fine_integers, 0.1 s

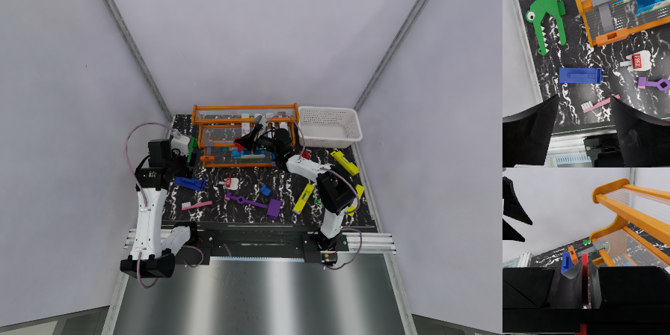R 373 95 278, 29 95 10, 95 -27 -19, 6. L 244 313 270, 71 -5 -70, -21 -97 -15, 74. Camera -152 17 975, 49 2 -87, 3 -100 -1
37349,9547,27782,-13876,-8376,-13365,567,24378,31330,26975,-28203,3866,-11906,7436

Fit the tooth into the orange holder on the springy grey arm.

38492,6286,27840,-14321,-7032,-13707,0,23938,30366,26234,-28122,5171,-10987,7516
